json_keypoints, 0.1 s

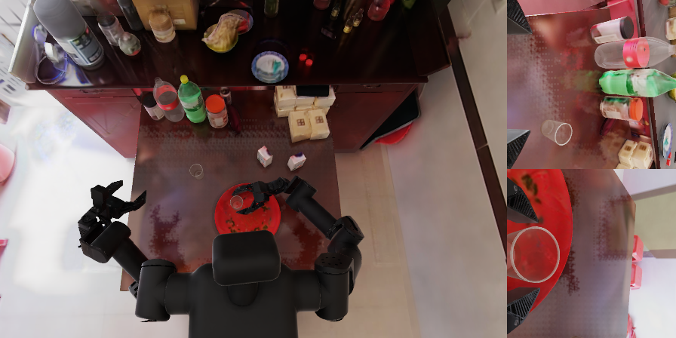R 331 46 58, -22 84 -50, 97 25 0, 76. L 376 433 233, 74 -34 -58, -40 -91 3, 103. Camera 66 -18 1357, 31 -2 -95, -2 -100 1
{"right": {"points": [357.1, -54.6, 117.5, 284.3, 34.2, 58.1, 377.3, 58.4, 58.0]}, "left": {"points": [287.0, 474.4, 302.5, 350.7, 376.8, 234.8, 400.3, 489.3, 231.0]}}

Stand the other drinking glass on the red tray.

{"right": {"points": [358.3, -60.3, 124.6, 285.0, 28.3, 65.2, 378.6, 52.8, 65.1]}}
